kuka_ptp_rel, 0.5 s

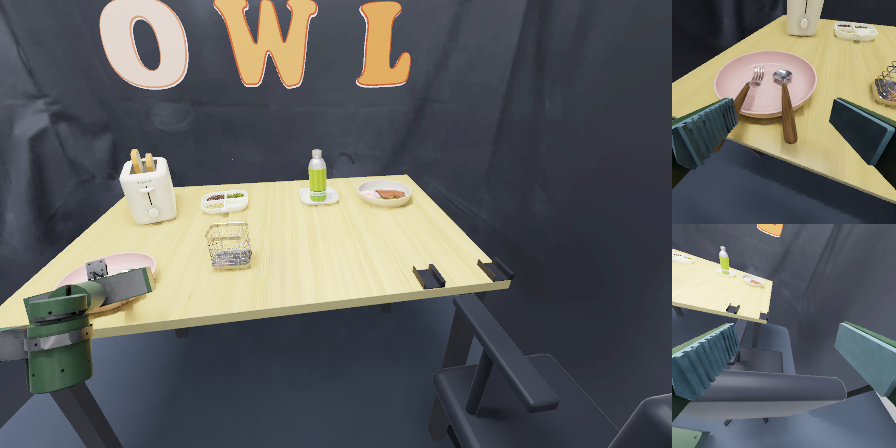R joints 148 19 -66 -139 111 83 33, 341 -468 303, 94 1 -34, 13 -94 32, 86. L joints 12 46 -8 -130 -26 114 -99, 603 449 83, 73 43 -53, 51 -86 0, 86. Torso joints 466. Base. Camera 130 1 486, 88 3 -48, 3 -100 0

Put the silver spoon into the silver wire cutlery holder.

L: PTP_REL {A1 0.71, A2 0.48, A3 0.83, A4 1.65, A5 1.09, A6 0.03, A7 -1.46}
L: GRIP(49.9)
